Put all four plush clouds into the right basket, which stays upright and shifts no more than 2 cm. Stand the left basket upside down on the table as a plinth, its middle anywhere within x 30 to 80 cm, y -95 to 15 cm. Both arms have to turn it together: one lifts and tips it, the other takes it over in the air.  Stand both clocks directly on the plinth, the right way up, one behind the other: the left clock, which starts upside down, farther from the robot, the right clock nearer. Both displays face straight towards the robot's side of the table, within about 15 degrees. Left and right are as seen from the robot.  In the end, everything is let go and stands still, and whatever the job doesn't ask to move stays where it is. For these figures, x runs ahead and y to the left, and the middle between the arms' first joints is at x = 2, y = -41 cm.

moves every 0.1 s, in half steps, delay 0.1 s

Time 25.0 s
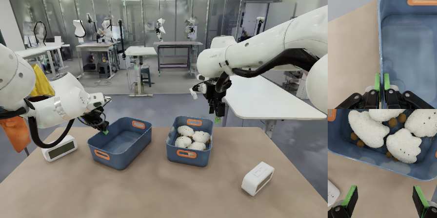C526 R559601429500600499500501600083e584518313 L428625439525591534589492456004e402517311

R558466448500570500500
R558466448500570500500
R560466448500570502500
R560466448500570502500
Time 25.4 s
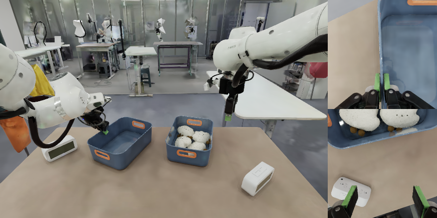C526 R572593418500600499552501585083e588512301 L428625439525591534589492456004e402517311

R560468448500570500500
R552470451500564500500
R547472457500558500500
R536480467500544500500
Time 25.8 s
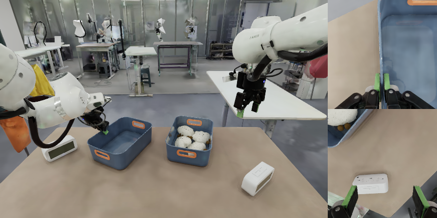C526 R585586408499600499588501548083e592508290 L428625439525591534589492456004e402517311

R527486476500530500500
R509496489500514500500
R501500496
hold
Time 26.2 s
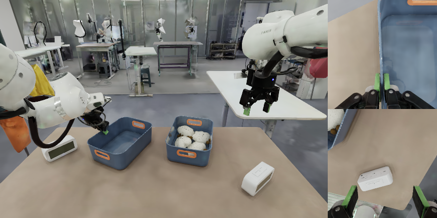C526 R589584404499600499595501531083e593507286 L428625439525591534589492456004e402517311

hold
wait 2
R478496501501502508462 L496474499
R456490500500506516462 L494450499
R417480501500510530465 L489410495507502509497
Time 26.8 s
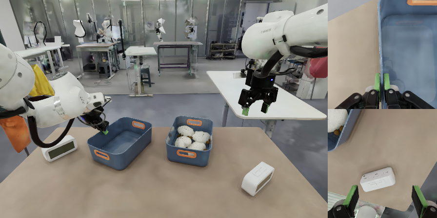C526 R586583404495600499595505530076e593507285 L428623438525591534589492456004e401516309

R395474502499512538474 L487394492513504519497
R379470504498512545483 L493400477516504528497
R373470503496512545492 L492410473519506534497
R370470505496512547500 L496416470523506537497
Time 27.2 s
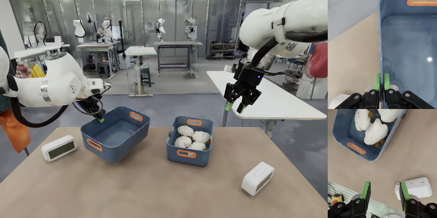C526 R567579405471596500593528523046e592507285 L426606436515591540587507452004e397511299

R370472507496514545500 L500416470525508539497
R372472507494514547500 L505422463528508541497
R372470505492512547500 L511424458530508540497
R374470507492510547500 L514426456532510540497
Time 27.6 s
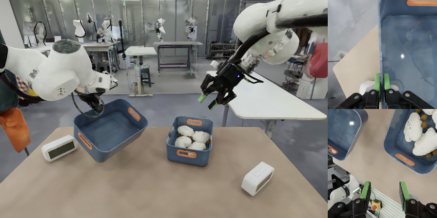C526 R535571405437577501577563511045e591507286 L427588427490582557574544449004e390507285

R374470507492510545500 L514428454532510540497
R372470505490508546500 L518428451534510540497
R372470505490508548500 L521432447535510538497
R374470509490508548500 L525436442537510535497
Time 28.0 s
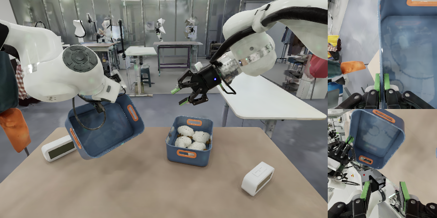C526 R511565406416555501555584502045e589508289 L431575418475564572554571455004e385506274

R374470509490506546500 L524438438537512535497
R380468508490504544500 L526440436537512535497
R386470511489504542500 L526444436537510533497
R418478509492504531500 L519458449529508524497
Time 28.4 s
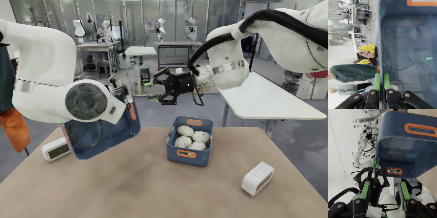C526 R481558406402520501520598491045e583511297 L437562402468531590523594476004e382507260

R440482506495502523500 L517468461522506517497
R476486505498502512500 L506480485511502509497
R492494503 L502486498
L501492506
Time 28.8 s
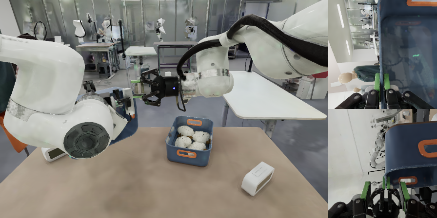C526 R470555407400506502506599487045e580513301 L440558395468515594511599487004e381509255

L503492504
L504492503
L504492503
L504492503
L504492503
L504492503
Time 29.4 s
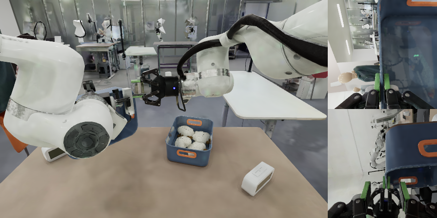C526 R471555407400506502506599487045e580513301 L440558396468515594511599487004e381509255

L502496502
hold
hold
R480502501
R458502500
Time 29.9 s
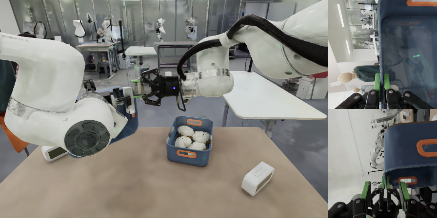C526 R470555407400506502506599488045e579513302 L440557396468515594512599488004e381509255

R434506503
R428508506
R440506506
R452504506
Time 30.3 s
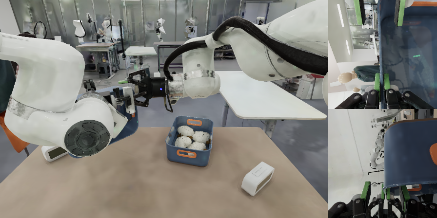C526 R458556407400506502506599488045e575515305 L440557396469515594512599488004e381509255

R476502505500500498460
R492500503500500498460
R502502502500500498460
R500502502500500500466
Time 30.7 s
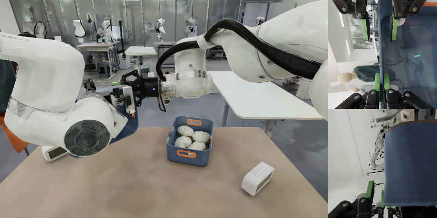C526 R453556407400506502506599488030e573517307 L440557396469515594512599488004e381509255

R500502500500500500475
R500502500500500500484
R500502500500500500492
hold
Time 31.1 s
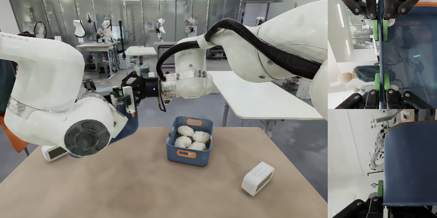C526 R453556407400506502506599488004e573517307 L440557396469515594512599488004e381509255

hold
L500500500500500500533
L500500500500500500533
L500500500500500500531
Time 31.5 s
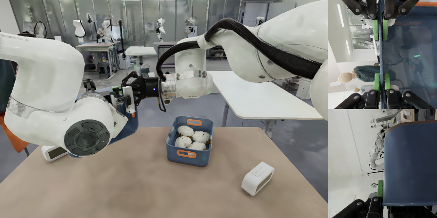C526 R453556407400506502506599488004e573517307 L440557396469515594512599488009e381509255

R498496500 L500504500500500500523
R498496500 L507500477500500500514
L514494454500500500506
L513482428496500499500
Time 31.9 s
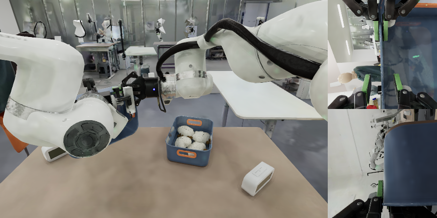C526 R453556407400506502506599488004e573517307 L441556393469515594512599488036e379509253

L504476423492498497500
R506500487510504503497 L462456442479494491540
R511500474523510507497 L428442461470492484540
R519504447540518511497 L406452490461492479540
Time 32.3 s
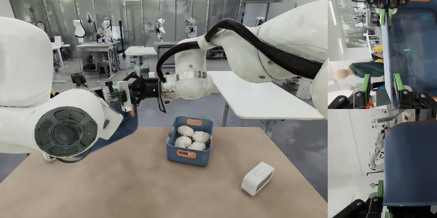C526 R454556406400504504504600494004e574516305 L438549380467526591517596479042e370514244

R521508429554522513497 L408474506457492481536
R517520417560520512497 L412520538455490484528
R511518448537512505497 L454516530477494491520
R507520447541512505497 L453528539477494491512
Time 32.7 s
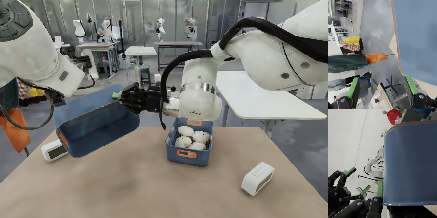C526 R457559393402493517498595530004e578510293 L418545383467555577532583455075e361517242

R503526433565512501497 L440548546468488488500
R499546403571512503497 L411566574455484482500
R496560408568508497497 L429580574457486483500
R492556426566506493497 L447588559460486485500
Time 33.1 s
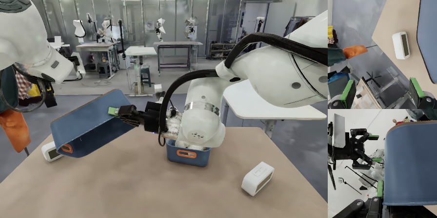C526 R457566378403484518501573569004e579509288 L403557394468575557545566439083e365513252

R489564435563500486497 L451596553460484487500
R486568437560496482497 L451600553458484487500
R489576447556490478497 L460606552456482490500
R490580453553486477497 L462610551459482491500
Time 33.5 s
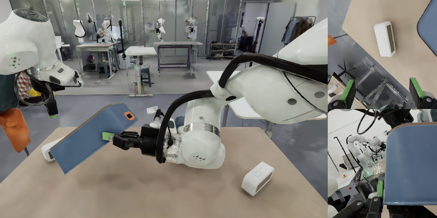C526 R454580364401488511506533594004e578509289 L391579404470591528558540429083e376508272

R498584470540484481497 L464610551459482491500
R502580484526484484497 L462610549459482491500
R505564495515488492497 L462600549461484493500
R502544500506494497497 L468594547463484495500
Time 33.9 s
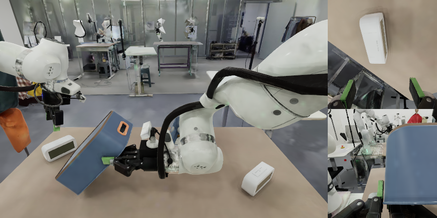C526 R454597359400499498498507600004e574512295 L382603414474596494569515429083e394512300

R502522498502498498537 L478568533471488496500
R501512496500500498537 L483546526480492499500
R501502496500500498536 L497514510492496499500
R501502496500500498532 L503502504
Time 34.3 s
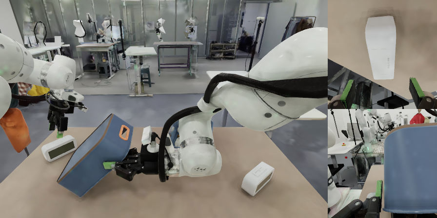C526 R454600359400499497497506600012e573513298 L377617420476594475575501434083e404524321

R501504494502498498524 L504498499
R501504494502498498516
R501506496500500498507 L502504498
R501504496 L502504498
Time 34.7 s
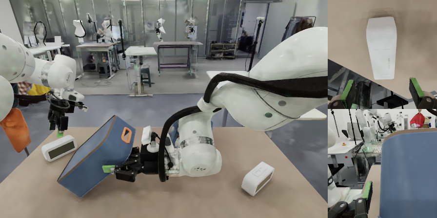C526 R454600359400500497497505600041e573513298 L377617421477594475575501434083e404524322

R501504496
R501504494
R501504496
R501504496
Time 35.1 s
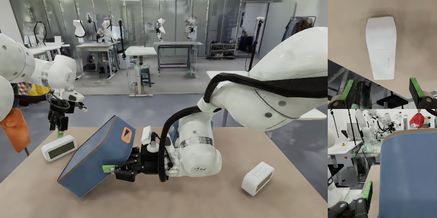C526 R454600359400500497497506600040e573513298 L377617420477594474575501434083e404524322

R501502496
R502502498
R502502498
R502504498
R502504498
R502504498
R502502498
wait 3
R516520498503498494500 L502518502
R530536498505498489500 L507536505500496500500
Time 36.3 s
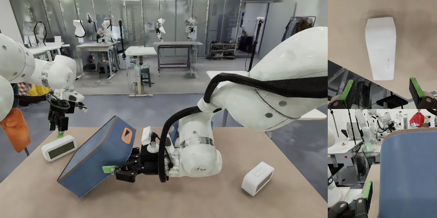C526 R454601359400501497497505600040e573513298 L377618420477594474575500434083e404525322

R547550502504498487500 L505552505500496500490
R551556501504498485500 L503552506500500500490
R553562501504498481500 L500544502500500500492
R549560502504500481500 L498538500
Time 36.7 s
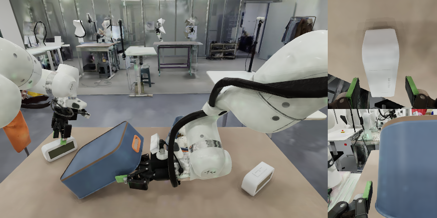C526 R462611359401510496497503600040e574513298 L378627421477594474576500435072e405527324

R547560502504500481500 L498522502500500500460
R544562500502500482500 L500506502500500500460
R540560501500498482500 L500494502500500500460
R534558501500498484500 L500496500500500500460
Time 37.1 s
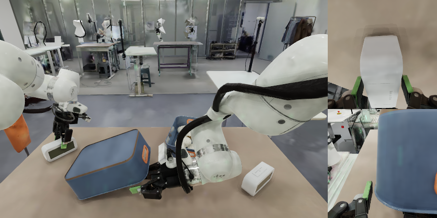C526 R474625359404526497497501600040e575513299 L378631421478594474576500435057e405528326

R531554502500500486500 L500500498500500500460
R529554502500500486500 L500500498498500500460
R534534501501498490500 L500500498498500500460
R543516502501498494500 L500500500500500500460
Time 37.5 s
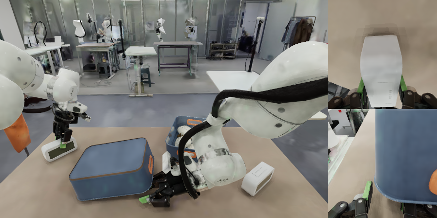C526 R481637359407537496497502600040e574514302 L378631421478594474576500435047e405528326

R551502503501500496500
R552498499
R548496500500500498500
R546498500
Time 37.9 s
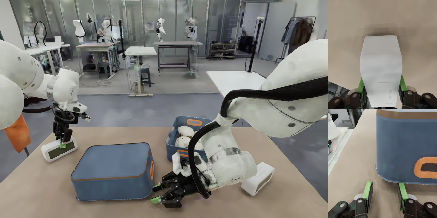C526 R491638360408540497497501600040e577513300 L378631421478594474576500435047e405528326

R526500499
R506500497
R497502496
R498502498
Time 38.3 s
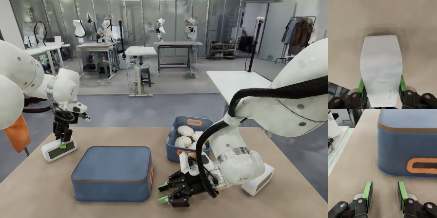C526 R495637360408540497497501600040e579512299 L378631421478594474576500435047e405528325

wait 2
R506480501492502501500 L500476500
R512460502486506504500 L502450498
R519420510477510511500 L515416492499500492490
R522400513470514516500 L528404486500498486490
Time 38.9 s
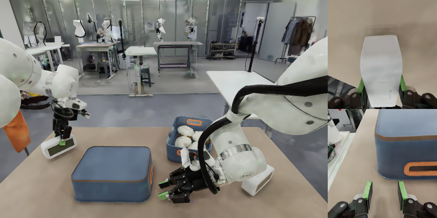C526 R496631361407538497501509600040e581511296 L379625421479594475576500435047e404526323

R514386528464514519540 L546416480501498476490
R503384538460514519540 L555434477502498469490
R492384549460510519540 L567450473503496465490
R490386558460510519532 L573454470503496461490
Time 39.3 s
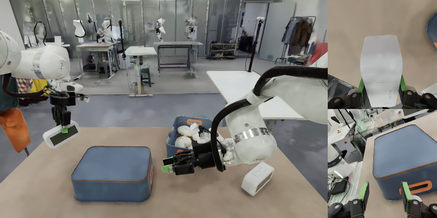C526 R498610366403525499508533594051e587508286 L388610418495597476576489436047e400520317

R488386562458508520524 L582458467504496457490
R488386560458506520515 L585462469504496455490
R489392556462504519507 L586466466504496455490
R489402552466504519500 L586466466506496455490
